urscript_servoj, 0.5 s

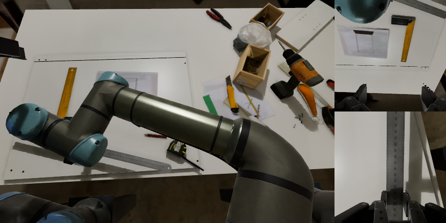R joints 154 -34 44 -100 -91 -9, 247 411 87, 0 0 -100, -96 28 0, 29. L joints 72 -128 112 -104 -82 -15, 372 461 448, 52 -1 -86, -1 100 -2, 88. Camera 106 140 757, 38 -5 -92, -5 -100 3
servoj([2.6903, -0.5985, 0.7609, -1.7419, -1.5797, -0.1593]) # right
rq_move(171) # right
servoj([1.2598, -2.2286, 1.9462, -1.8225, -1.4315, -0.2705]) # left
rq_move(0) # left

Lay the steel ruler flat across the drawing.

servoj([2.5611, -0.6896, 0.9379, -1.8355, -1.5728, -0.7358]) # right
rq_move(255) # right
